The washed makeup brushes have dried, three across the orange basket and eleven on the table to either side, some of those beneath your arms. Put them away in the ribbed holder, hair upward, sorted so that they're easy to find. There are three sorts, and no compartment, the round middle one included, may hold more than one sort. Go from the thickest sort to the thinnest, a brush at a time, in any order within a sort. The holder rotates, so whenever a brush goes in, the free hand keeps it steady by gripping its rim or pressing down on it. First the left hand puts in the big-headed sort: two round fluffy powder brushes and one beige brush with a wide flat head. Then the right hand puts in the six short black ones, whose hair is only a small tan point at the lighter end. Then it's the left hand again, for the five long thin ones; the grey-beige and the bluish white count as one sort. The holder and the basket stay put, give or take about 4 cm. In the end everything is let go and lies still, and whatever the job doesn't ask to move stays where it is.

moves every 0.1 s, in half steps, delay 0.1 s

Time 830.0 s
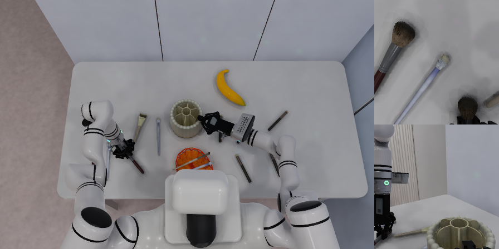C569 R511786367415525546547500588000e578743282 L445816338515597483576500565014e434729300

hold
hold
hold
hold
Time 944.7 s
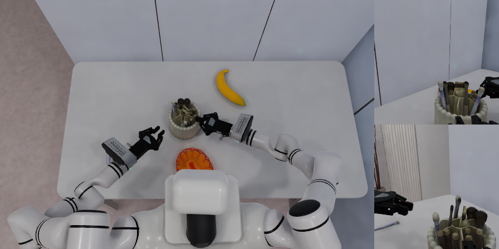C569 R510787366414525544546501589000e598727297 L474783352560537571578490438018e398718263

L384544465428478529500
L384542467430476531500
L392534469432474532500e483442553
L394534469432472534500e497458578
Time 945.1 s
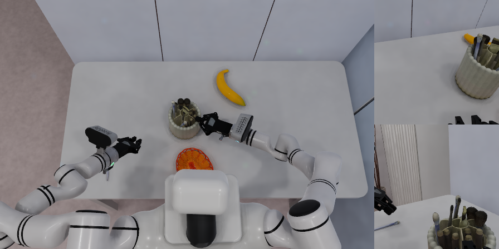C569 R510787366414525544546500589000e598727297 L451792345536579549591481462018e391702268

L412526470436472530500
L414524475438472532500
L427516483442474530500
L443510484446476528500
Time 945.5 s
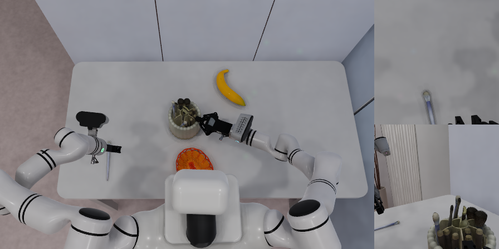C569 R510787366414525544546500589000e598727297 L431798338509599511599492490018e395697287

L465508488453480521500
L477506491459484517500
L496504496478492507500
L510502499
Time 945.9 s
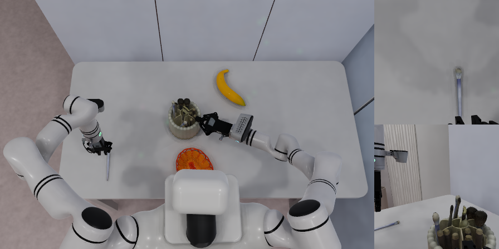C569 R510787366414525544546500589000e598727297 L424799336496599485600504503018e405697303

L508502497
hold
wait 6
R498498500 L499518510
R496498498 L497536520
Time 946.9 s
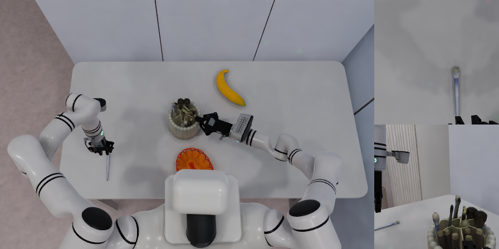C569 R510787366414526544546500589000e598727297 L425800336497599484600504503018e408699305

R496498498 L500556532
L505568540
L508560528
L511548513
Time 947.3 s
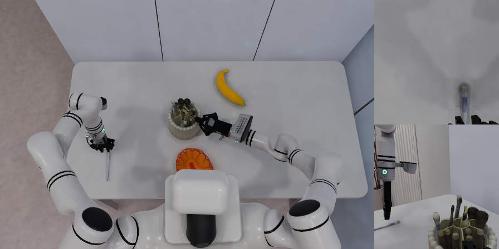C569 R509787365414526544546500589000e598727297 L424812343497599485600504503018e416706308

L506534504
L504522500
L502514502500502500493
L498510502500500500493
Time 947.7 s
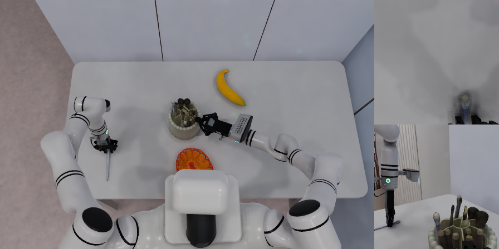C569 R509787365414526544546500589000e598727297 L425817343497599484600503503016e421709310

L498506504500500502484
L494504506500500502488
L494498504500502502494
L496494504502500502494
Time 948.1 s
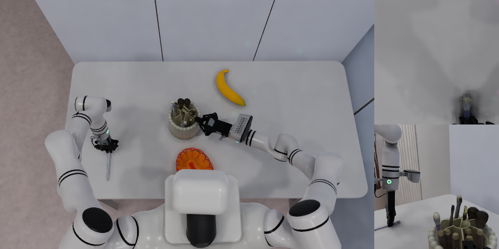C569 R509787365414526544546500589000e598727297 L425818343497599484600503503007e422710310

L496496502500500500494
L490498503
L498498502
L506498504
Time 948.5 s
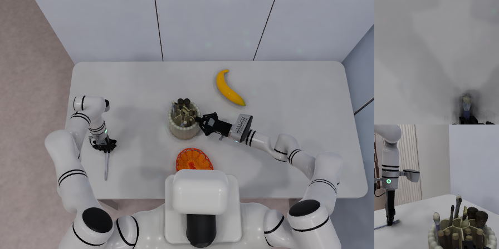C569 R509787365414526544546500589000e598727297 L424818343497599484600504503007e422710310

hold
hold
hold
hold
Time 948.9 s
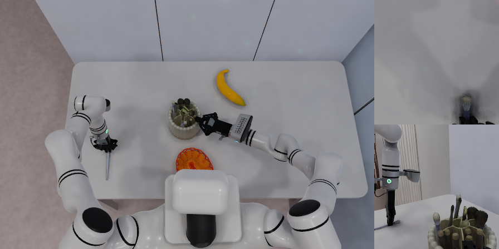C569 R509787365414526544546500589000e598727297 L424817344497599484600504503007e421709310

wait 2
R500500500 L502484502
R500502500 L502468502
L519446511514508495494
L537434518523516488494
L547420521533522484494
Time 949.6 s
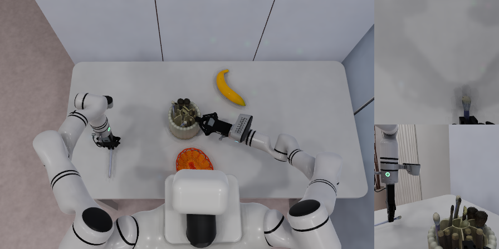C569 R509787365414526544546500589000e598727297 L432808345502600492600498496007e413704306

L558414526541524481494
L576408527547530477494
L578408527551530479494
L586410528553530477494e453498427
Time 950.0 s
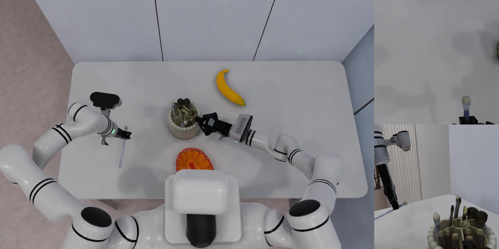C569 R509787365414526544546500589000e598727297 L450789352520595522595486473007e399697295

L592412526555532476494e465518426
L594418522557532476494
L599418520556532474494
L604420521554528474494
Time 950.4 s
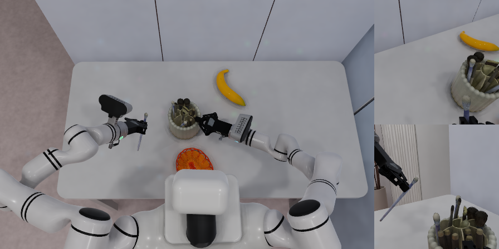C569 R509787365414526544546500589000e598727297 L470770358545574550582488444007e394702282

L611420519554526474494
L609428517552524475494e529588460
L603438515551520477494e540586469
L585460515541512477494
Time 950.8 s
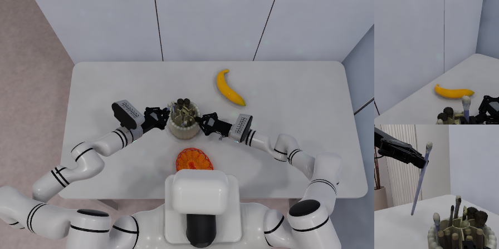C569 R509787365414526544546500589000e598727297 L491755363564543564570502428007e397714275

L575474511537510482494
L540488505519504489494
L516494499504500494494
hold
